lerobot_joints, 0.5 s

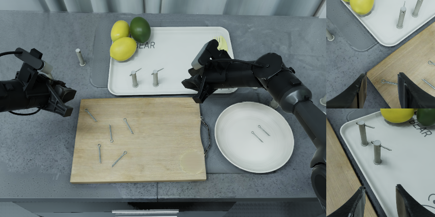R joints 16 112 -90 56 46 -81, 458 -41 95, 37 70 -61, 89 -45 3, 31. L joints 11 84 -68 -42 52 64, 381 249 141, 57 -41 -72, -58 -82 1, 29. Camera 5 11 705, 51 2 -86, 3 -100 -1
{"right_j1.pos": 16.1, "right_j2.pos": 112.4, "right_j3.pos": -89.7, "right_j4.pos": 55.6, "right_j5.pos": 45.6, "right_j6.pos": -80.8, "right_grip.pos": 31, "left_j1.pos": 10.9, "left_j2.pos": 83.7, "left_j3.pos": -67.7, "left_j4.pos": -42.2, "left_j5.pos": 51.8, "left_j6.pos": 64.0, "left_grip.pos": 29}

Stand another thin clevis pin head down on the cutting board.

{"right_j1.pos": 11.5, "right_j2.pos": 98.5, "right_j3.pos": -76.2, "right_j4.pos": 52.7, "right_j5.pos": 47.3, "right_j6.pos": -77.9, "right_grip.pos": 32, "left_j1.pos": 14.8, "left_j2.pos": 91.7, "left_j3.pos": -75.5, "left_j4.pos": -40.1, "left_j5.pos": 51.5, "left_j6.pos": 62.9, "left_grip.pos": 31}
